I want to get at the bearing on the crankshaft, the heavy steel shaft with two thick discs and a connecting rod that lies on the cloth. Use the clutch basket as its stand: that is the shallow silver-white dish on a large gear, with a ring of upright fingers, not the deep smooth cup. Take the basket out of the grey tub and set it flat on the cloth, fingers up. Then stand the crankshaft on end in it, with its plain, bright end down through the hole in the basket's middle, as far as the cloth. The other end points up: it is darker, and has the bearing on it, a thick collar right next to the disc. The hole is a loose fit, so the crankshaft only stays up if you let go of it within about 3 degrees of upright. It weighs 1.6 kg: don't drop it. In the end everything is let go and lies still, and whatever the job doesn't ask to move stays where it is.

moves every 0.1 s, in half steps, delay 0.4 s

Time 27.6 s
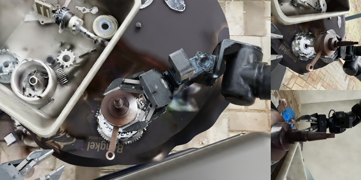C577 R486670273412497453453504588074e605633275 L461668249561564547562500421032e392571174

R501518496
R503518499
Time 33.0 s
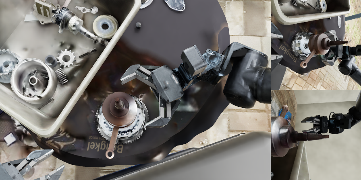C577 R494675277412492453452504588107e604637271 L461668249561564547562500421032e392571174

R517494512
R514496509
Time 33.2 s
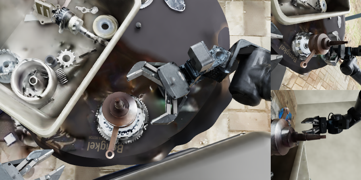C577 R497674278412492453453504588107e605636271 L461668249561564547562500421032e392571174

R512496508
R510496507
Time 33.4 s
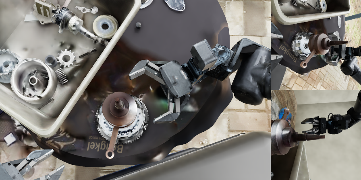C577 R498674279412492453452504588107e606635271 L461668249561564547562500421032e392571174

R510496509
R510496507
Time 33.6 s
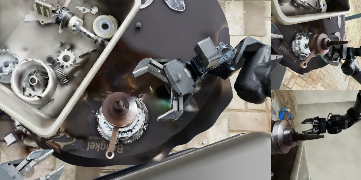C577 R500674280412492453453504588107e607634271 L461668249561564547562500421032e392571174

R508496507
R505496506
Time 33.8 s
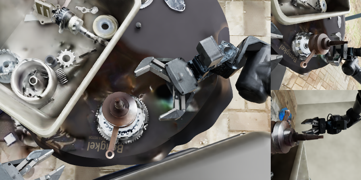C577 R501674280412492453452504588107e608634271 L461668249561564547562500421032e392571174

R501498503
hold
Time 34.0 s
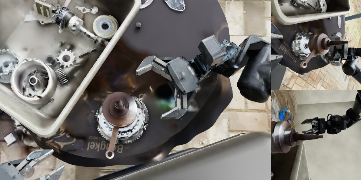C577 R502673281412492453453504588107e608634271 L461668249561564547562500421032e392571174

hold
hold
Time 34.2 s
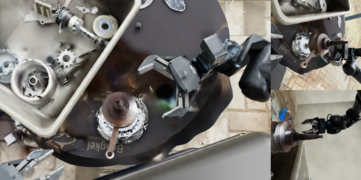C577 R502673281412492453453504588107e609633271 L461668249561564547562500421032e392571174

hold
hold
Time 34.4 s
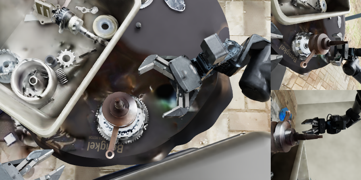C577 R503673282412492453453504588107e609633271 L461668249561564547562500421032e392571174

hold
hold
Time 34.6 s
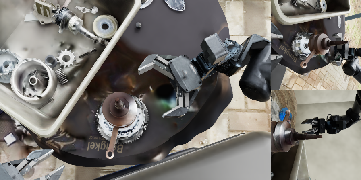C577 R503673282412492453453504588107e609633271 L461668249561564547562500421032e392571174

hold
hold
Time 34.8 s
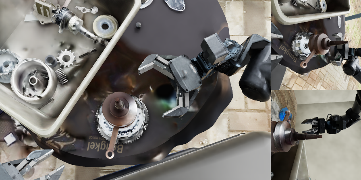C577 R503673282412492453453504588107e609633271 L461668249561564547562500421032e392571174

hold
hold
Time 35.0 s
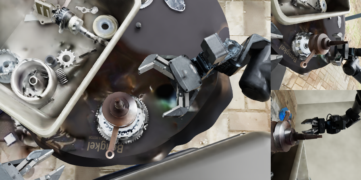C577 R503673282412492453453504588107e609633271 L461668249561564547562500421032e392571174

hold
hold
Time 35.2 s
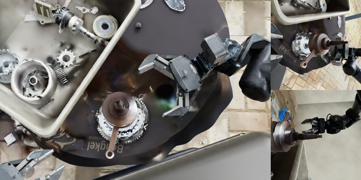C577 R503673282412492453453504588107e609633271 L461668249561564547562500421032e392571174

hold
hold
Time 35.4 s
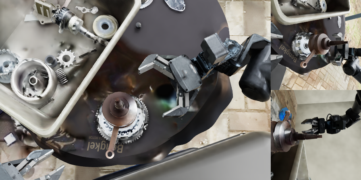C577 R503673282412492453453504588107e609633271 L461668249561564547562500421032e392571174

done
